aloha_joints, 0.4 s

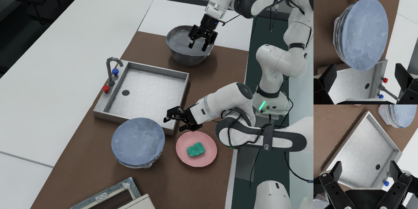R joints 65 -51 -37 -137 -16 124 -96, 419 -223 362, 26 47 -85, 65 56 51, 87. L joints 7 -50 -46 -150 -12 147 -129, 429 173 279, 67 9 -73, 71 18 68, 88. Camera 301 799 1192, 19 -60 -77, -96 -29 0
[0.116, -0.868, -0.802, -2.620, -0.210, 2.574, -2.259, 1.00, 1.126, -0.888, -0.650, -2.384, -0.283, 2.156, -1.682, 0.99]

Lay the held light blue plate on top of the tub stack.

done
